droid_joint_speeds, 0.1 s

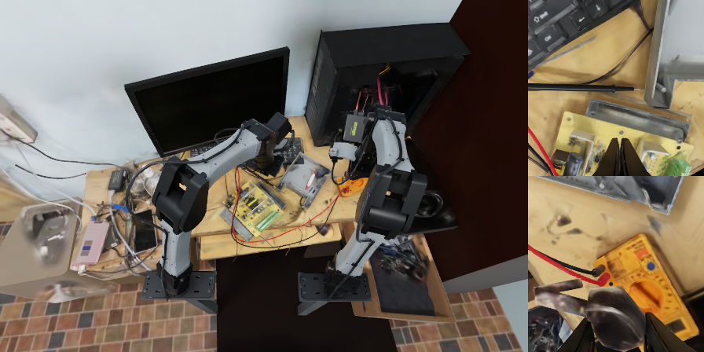R joints -15 103 87 -74 -4 -88, 323 -302 131, 1 7 -100, 96 -28 -1, 32. L joints -38 111 94 -60 -2 -11, 335 -26 119, 20 -10 -97, -46 -89 0, 3. Camera -145 -8 893, 51 -1 -86, 1 -100 2

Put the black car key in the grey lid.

[0.00, 0.00, 0.00, 0.00, 0.00, 0.00, 0.75, -0.13, 0.19, 0.20, 0.09, -0.04, -0.08, 1.00]
